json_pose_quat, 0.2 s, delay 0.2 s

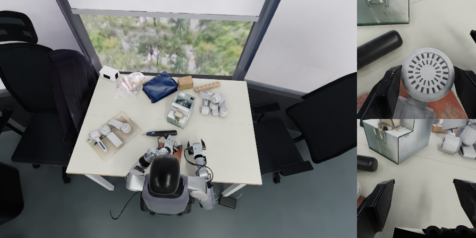R 292 -142 82, 95 16 -28, 20 -97 13, 71. L 277 -25 71, 68 -41 -61, -48 -87 6, 55. Camera -177 -44 1176, 49 1 -87, 6 -100 2
{"right": {"position": [0.292, -0.142, 0.082], "rotation": [0.011, -0.790, -0.121, -0.601], "gripper": 0.071}, "left": {"position": [0.277, -0.025, 0.071], "rotation": [0.135, 0.871, -0.211, 0.423], "gripper": 0.055}}

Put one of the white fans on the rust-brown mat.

{"right": {"rotation": [0.011, -0.790, -0.121, -0.602], "gripper": 0.070}, "left": {"position": [0.275, -0.025, 0.054], "rotation": [0.117, 0.870, -0.215, 0.429], "gripper": 0.014}}
